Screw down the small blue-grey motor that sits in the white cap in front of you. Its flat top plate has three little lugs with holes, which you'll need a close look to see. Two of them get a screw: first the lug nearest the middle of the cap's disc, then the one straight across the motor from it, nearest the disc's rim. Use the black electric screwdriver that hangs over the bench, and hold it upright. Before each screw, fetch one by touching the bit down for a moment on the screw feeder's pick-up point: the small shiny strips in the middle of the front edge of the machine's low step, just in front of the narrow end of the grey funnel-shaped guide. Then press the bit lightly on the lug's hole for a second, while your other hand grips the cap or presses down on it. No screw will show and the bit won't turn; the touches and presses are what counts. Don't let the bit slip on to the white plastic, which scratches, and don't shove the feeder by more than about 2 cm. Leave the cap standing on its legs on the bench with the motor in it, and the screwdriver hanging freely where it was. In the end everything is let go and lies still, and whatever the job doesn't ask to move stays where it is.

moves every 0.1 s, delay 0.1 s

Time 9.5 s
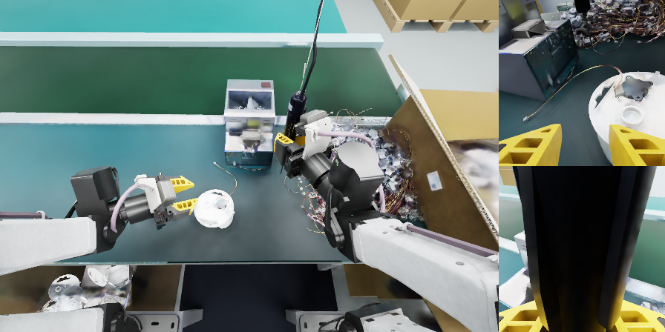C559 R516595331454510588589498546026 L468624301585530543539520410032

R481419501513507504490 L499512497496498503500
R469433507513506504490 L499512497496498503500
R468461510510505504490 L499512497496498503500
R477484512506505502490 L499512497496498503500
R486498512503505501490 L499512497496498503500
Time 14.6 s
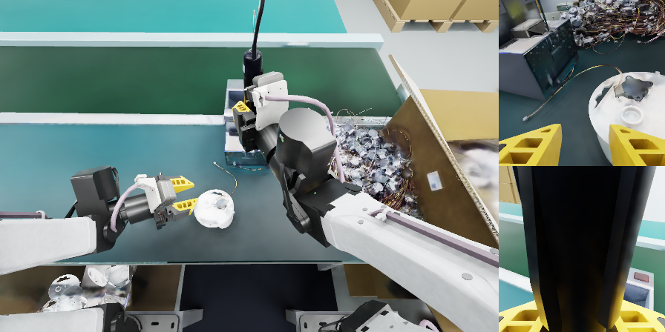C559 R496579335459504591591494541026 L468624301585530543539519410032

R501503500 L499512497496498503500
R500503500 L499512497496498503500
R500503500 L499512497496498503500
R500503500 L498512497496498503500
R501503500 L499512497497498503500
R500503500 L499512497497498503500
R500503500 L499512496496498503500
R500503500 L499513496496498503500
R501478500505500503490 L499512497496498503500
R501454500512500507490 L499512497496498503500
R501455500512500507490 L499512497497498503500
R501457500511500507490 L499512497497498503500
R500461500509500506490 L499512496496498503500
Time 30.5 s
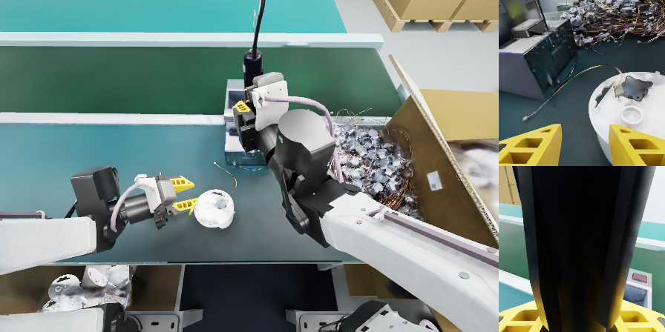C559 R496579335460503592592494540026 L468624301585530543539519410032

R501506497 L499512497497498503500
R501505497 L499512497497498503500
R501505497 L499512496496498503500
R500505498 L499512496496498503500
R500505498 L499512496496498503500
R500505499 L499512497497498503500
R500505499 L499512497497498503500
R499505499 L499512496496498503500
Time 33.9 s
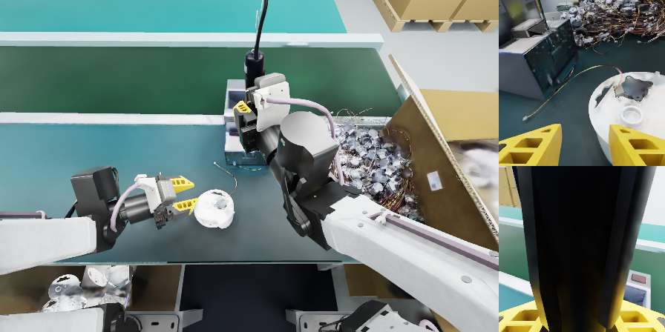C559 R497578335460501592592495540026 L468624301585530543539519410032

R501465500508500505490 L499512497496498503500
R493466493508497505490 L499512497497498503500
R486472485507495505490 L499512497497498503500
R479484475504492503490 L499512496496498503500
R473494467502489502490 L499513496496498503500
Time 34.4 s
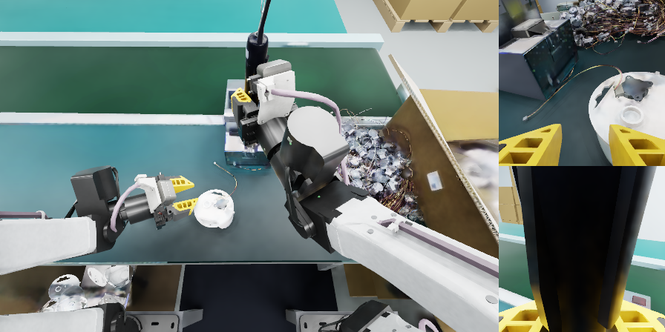C559 R495568332458491590591496541026 L468624301585530543539519410032

R479502472500491500490 L499512497496498503500
R483515469498491499490 L499512497497498503500
R483523466497491498490 L499512497497498503500
R482527466496491497490 L499512496496498503500
R484533466495491495490 L499512496496498503500
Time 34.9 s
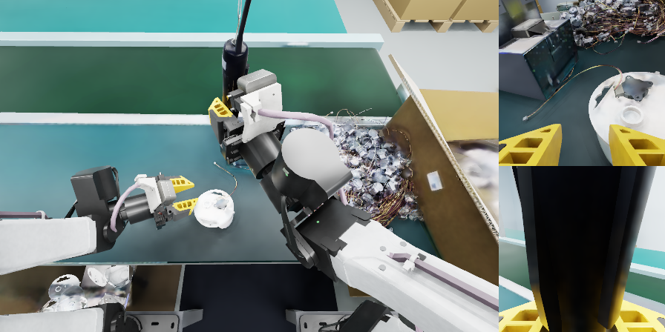C559 R487564319447485584585497553026 L468624301585530543539519410032

R487537468494491494490 L499512496496498503500
R491536473494493494490 L499512497497498503500
R494537479494494494490 L499512497497498503500
R497538483494496493490 L499512496496498503500
R499539485493497493490 L499513496496498503500
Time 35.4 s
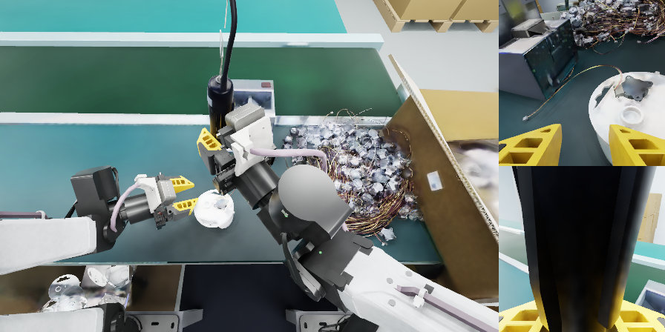C559 R483569308440487579580497561026 L468624301585530543539519410032

R499536488494497493490 L499512497496498503500
R499534490494498493490 L499512497496498503500
R498534492494498493490 L499512497497498503500
R498534492494498493490 L499512497497498503500
R498535493494498493490 L499512496496498503500
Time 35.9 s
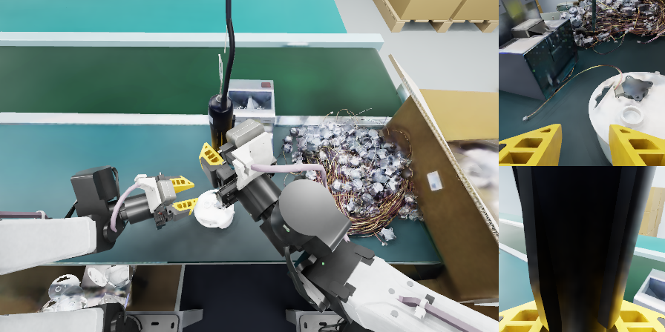C559 R483574305438490578578496562026 L468624301585530543539519410032

R499535493494498493490 L499513496496498503500
R499534493494498493490 L499512496496498503500
R498532493494498493490 L499512497496498503500
R498528494495498494490 L499512497497498503500
R498527494495498494490 L499512497497498503500
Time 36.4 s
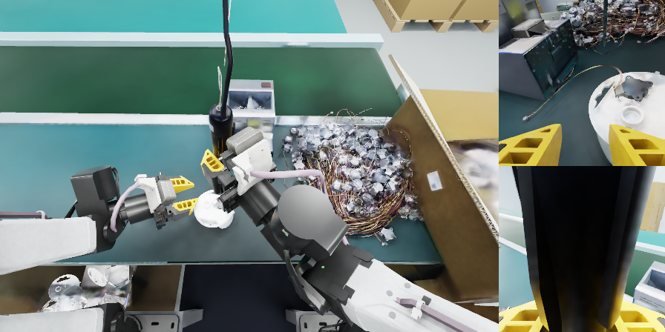C559 R483576304438492578578496562026 L468624301585530543539519410032

R498527495495498494490 L499512496496498503500
R498527495495498494490 L499513496496498503500
R498526495495498494490 L499512496496498503500
R498522496496498495490 L499512497496498503500
R498516497497499496490 L499512497497498503500
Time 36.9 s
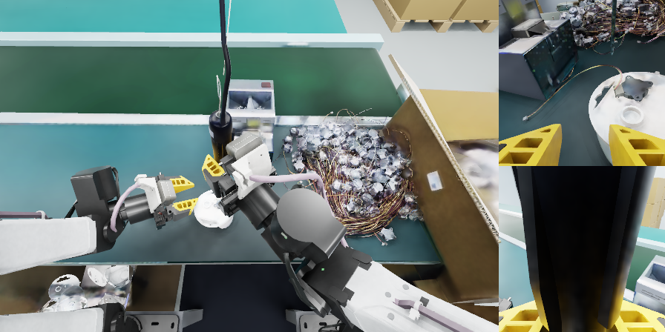C559 R483580303437496577578495563026 L468624301585530543539519410032

R498511498498499497490 L498512497497498503500
R499507499 L499512496496498503500
R500503500 L499512496496498503500
L499512497497498503500
L499512497497498503500
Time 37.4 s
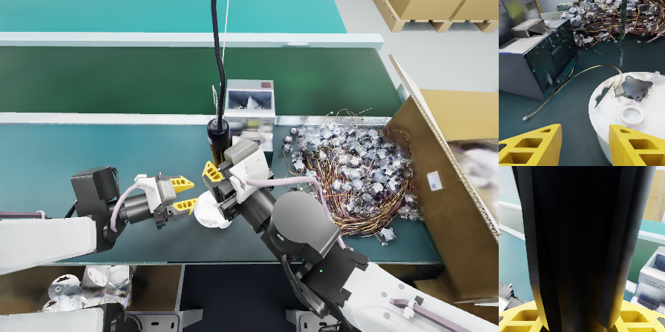C559 R483583303436499577577495564026 L468624301585530543539519410032

L499512496496498503500
R499503499499499499490 L499512496496498503500
R497507498498499498490 L499512497496498503500
R497505498 L499512497497498503500
R498502499 L499512497497498503500
L499512496496498503500
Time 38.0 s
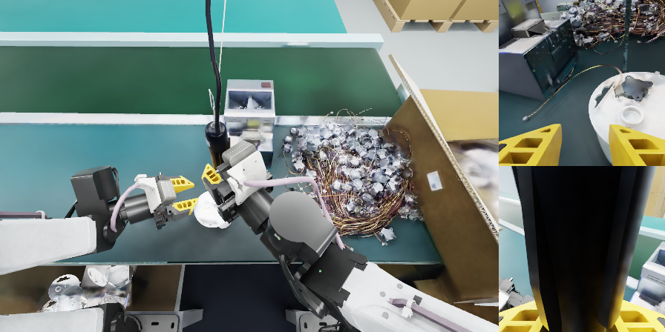C559 R482585303436501577576495564026 L468624301585530543539519410032

L499512496496498503500
L499512497496498503500
L499512497497498503500
L499512497497498503500
L499512496496498503500
R500502499 L499512496496498503500
R500505499499499499490 L499512496496498503500
R500507499 L499512497497498503500
R501508499498500498490 L499512497497498503500
R502510499498500497490 L499512496496498503500
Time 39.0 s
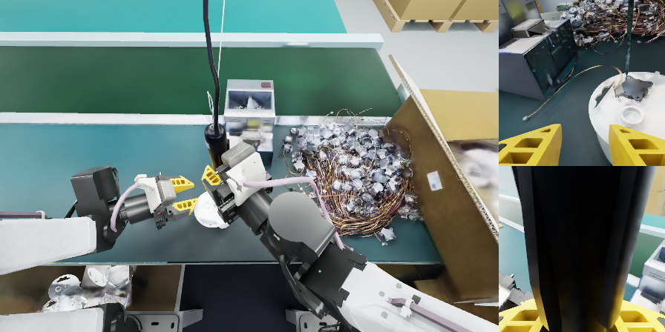C559 R482586302435503576576494565026 L468624301585530543539519410032

R502509499498500498490 L499512496496498503500
R502508499 L499512497496498503500
R502508499 L499512497497498503500
R502508499 L499512497497498503500
R502508499 L499512496496498503500
R502508499 L499512496496498503500
R502508499 L499512496496498503500
R502508499 L499512497497498503500
R502508499 L499512497497498503500
R502507500 L499512496496498503500
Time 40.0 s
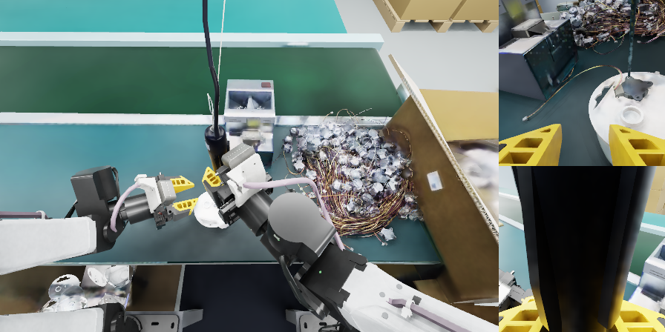C559 R482586302435503576576494565026 L468624301585530543539519410032

R501507500 L499512496496498503500
R501506500 L499512497496498503500
R501506500 L499512497497498503500
R501506500 L499512497497498503500
R501504500 L499512496496498503500
R500502500 L499513496496498503500
L499511496497498502500
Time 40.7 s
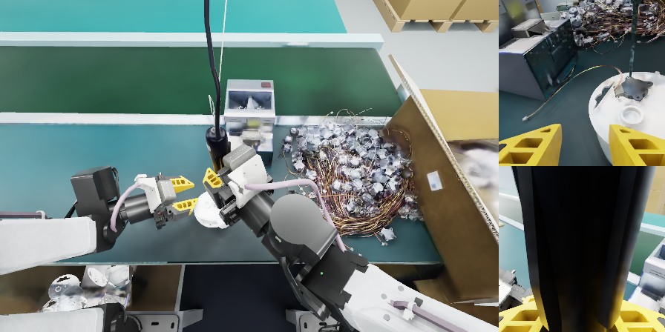C559 R483586302435503576576495565026 L468624301585530543539519410032

L499511496497498502500
R500502501 L499512496496498502500
R500502501 L499512496496498502500
R500502500 L499512496496498502500
L499512496496498502500
L499512496496498502500
L499512496496498502500
L499511496496498502500
R501486501503501503490 L499512496496498502500
R501471501506501507490 L499512496496498502500
R501456501509501511490 L499512496496498502500
R501459501508501510490 L499512496496498502500
R501461501508501509490 L499512496496498502500
R501461501508501509490 L499512496496498502500
R501461501508501509490 L499512496496498502500
R501461501508501509490 L499512496496498502500
R501461501508501509490 L499512496496498502500
R500463501508501509490 L499512496496498502500
R500466502507501508490 L499506496496498502500
R499472502505500506490 L499501496496498502500
R504480506503501504490 L499488496497498502500
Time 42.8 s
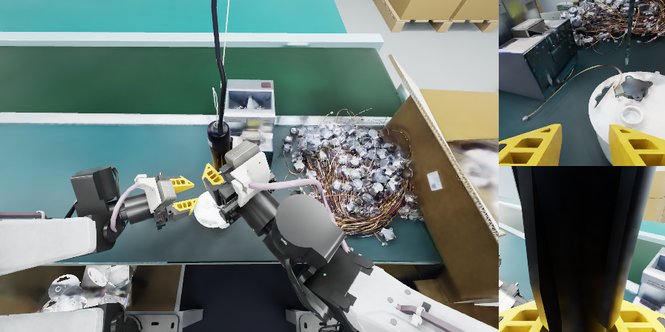C559 R483581301435497576576495565026 L468624301585531543539518410031

R510488511501503502490 L499475498
R521497519499505500490 L499471503504500502500
R527501525497506498490 L498468510509501502500
R526502524497506498490 L498472511509501502500
R525500523497505498490 L499477508508501501500
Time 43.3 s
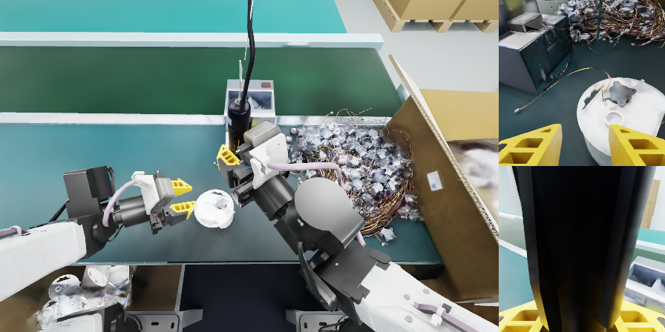C559 R491577309442495581581495558026 L468620298583536542542510410031

R526500524496504498490 L499480508509502501500
R527500526496504499490 L500483508508502500500
R527505525496504499490 L500483508508502500500
R526511525496504499490 L500483508507501500500
R524519525495504498490 L500483508507501500500
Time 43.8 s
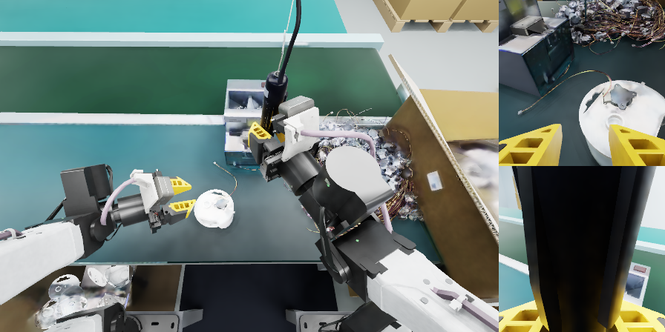C559 R505576321452498588588495548026 L468619299583536543541511410031

R521531522495502498490 L500485506506501500500
R517541518495499498490 L500490504504501500500
R515549514494497498490 L501494501
R514562509491497497490 L501497499
R514571507490497497490 L501498499
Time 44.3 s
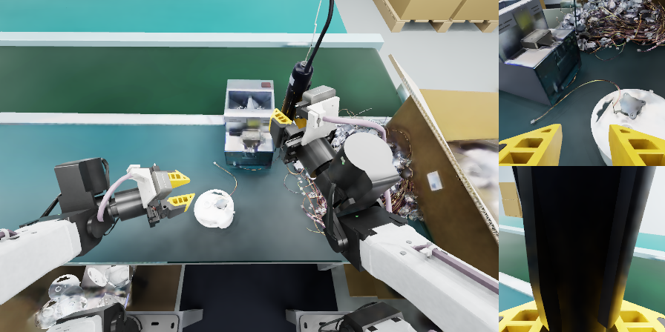C559 R514579330456493590590495543026 L468615301583534544541517410031

R512569504489497497490
R510564501488497497490 L495496497
R508555499489497497490 L490492495
R506544496490498497490 L484485494
R504537493490498498490 L480483495506500501500
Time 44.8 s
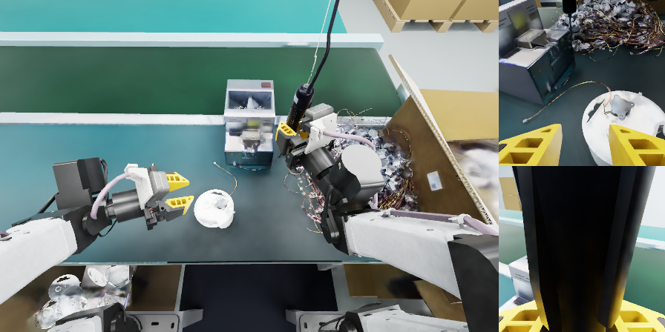C559 R518593334455495589589495545026 L467614298584535541540510409031

R503531492491499498490 L481483496509501502500
R503529492492499498490 L484486497510501502500
R503529493492499498490 L487489498510501503500
R503529493491500498490 L489493499508501502500
R503524494492500498490 L490495500506500502500
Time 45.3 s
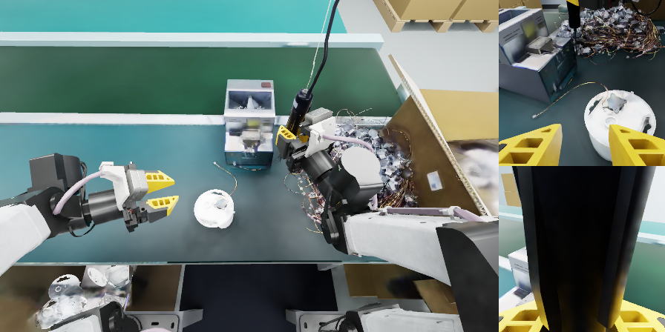C559 R518596334454498589589495546026 L462608296584534542540512409031

R502514496495500499490 L490497500504500501500
R501508499 L490498499
R500505500 L490498499
R500503500 L490498500503499501500
L492500501503499501500
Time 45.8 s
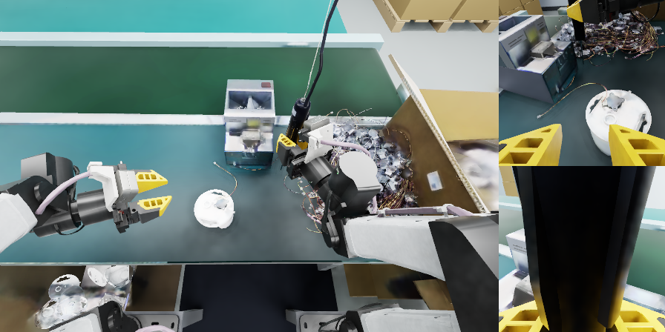C559 R518601333454503589588497547026 L459605295584534542539515409031

L494502501
L496503501
L496503501
L496503501
L496503501
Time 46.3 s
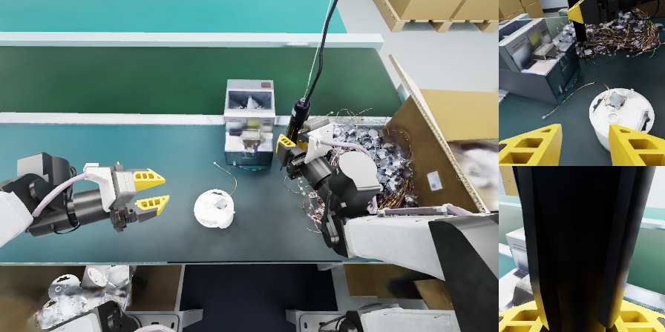C559 R518601333454503588588497547026 L459605295584534542538519410031

L497503500
L498501500
hold
hold
hold
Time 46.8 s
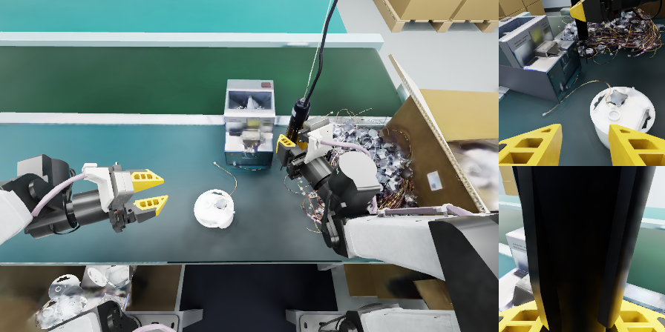C559 R518601333454503588588497547026 L458605295584534543539517410031

hold
R500499500500500500538
R500499500500500500538
R500498500501500500528
R500496500
R500496500
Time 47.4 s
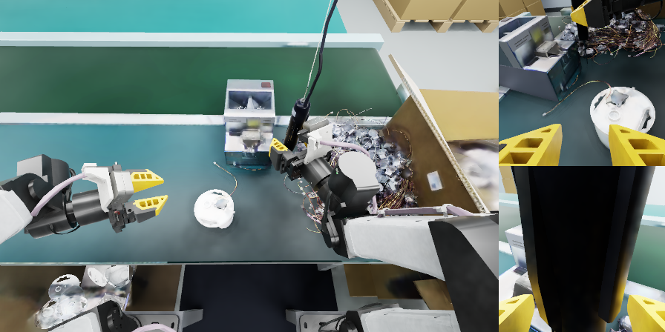C559 R518602332454504588588497547063 L458605295584534543540517410031

R500496500
R500496500
R500497500
R500498500
R504498493
R508498486
R511494479
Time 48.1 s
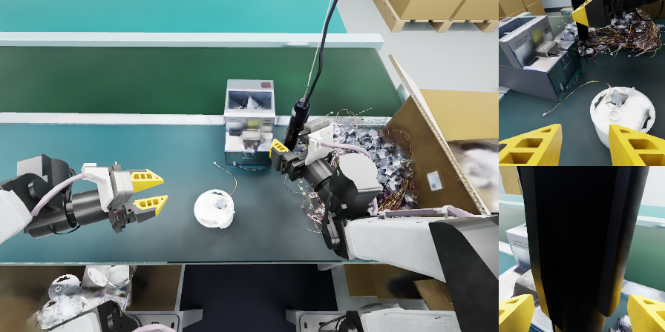C559 R520602330454504589589497546063 L458605295584534543540517410031

R511493477
R510495478
R507498482
R505499485
R503500489
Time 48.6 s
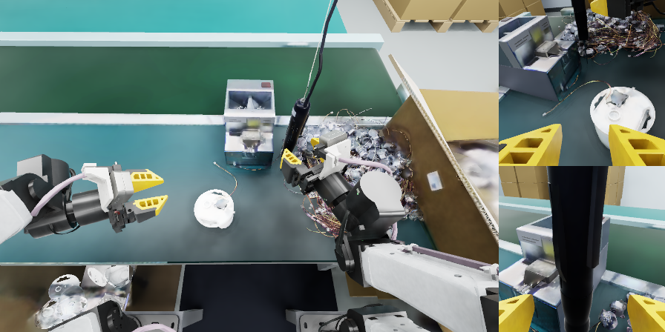C559 R524599323455502589589496545063 L458605295584534543540517410031

R503500491
R503500492
R503501491
R502500491
R502500491
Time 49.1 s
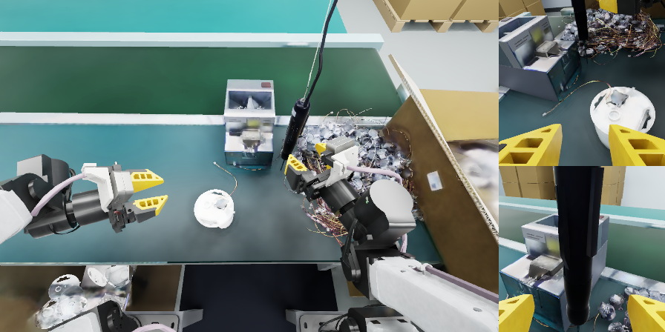C559 R526598319454502589589496546063 L458605295584534543540517410031

R502501494
R501501496
R499503498
R499503499
R499502499
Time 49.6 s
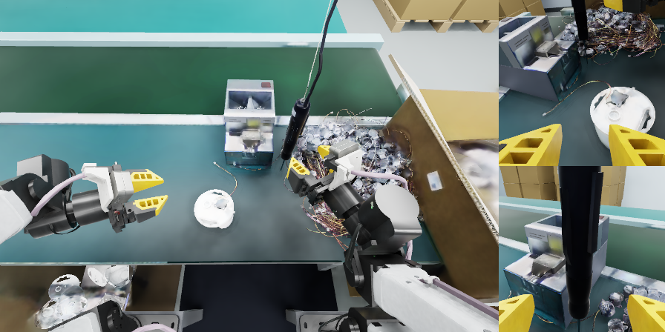C559 R527598317454502589589496546063 L458605295584534543540517410031

R499502499
hold
hold
hold
hold
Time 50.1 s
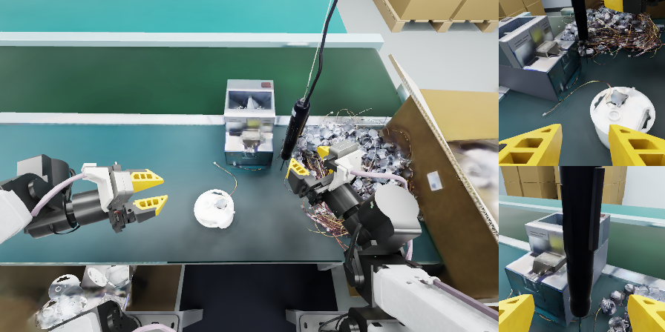C559 R527598317454503589589497546063 L458605295584534543540517410031

hold
hold
hold
hold
hold
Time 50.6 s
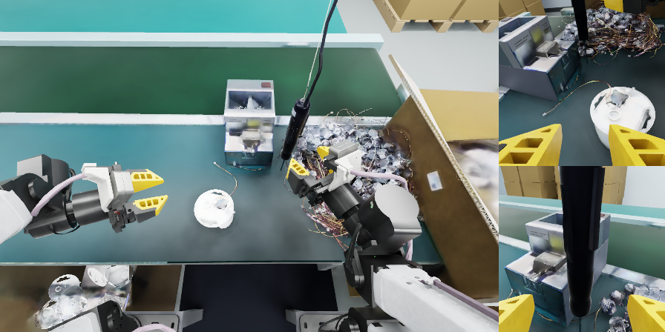C559 R527598317454503589588497546063 L458605295584534543540517410031

hold
hold
hold
hold
hold
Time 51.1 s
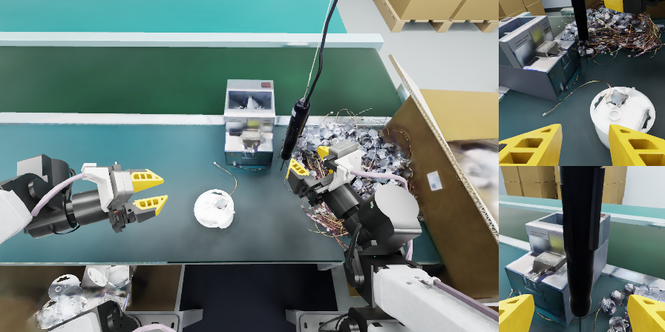C559 R527598317454503589588497546063 L458605295584534543540517410031

hold
hold
hold
hold
hold
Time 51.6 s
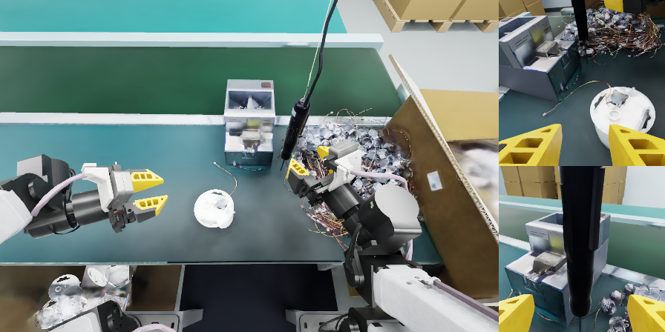C559 R527598317454503589588497546063 L458605295584534543540517410031

done
